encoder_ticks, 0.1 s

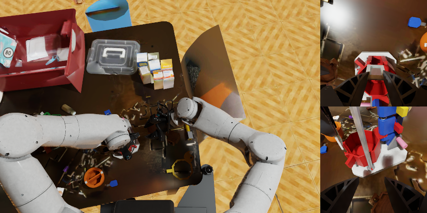R joints -18 -54 -12 -81 51 13 44, 399 31 97, -12 71 -69, 99 8 -10, 43. L joints -36 -65 57 -121 -20 8 -42, 319 128 135, 4 2 -100, -46 89 0, 33. Camera 69 -40 1194, 38 2 -92, 1 -100 -1
1849,1429,1913,1122,2634,2195,2547,43,1637,1310,2700,676,1822,2140,1574,33

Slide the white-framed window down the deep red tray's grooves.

1849,1429,1913,1122,2634,2195,2547,43,1642,1306,2702,666,1829,2162,1585,0
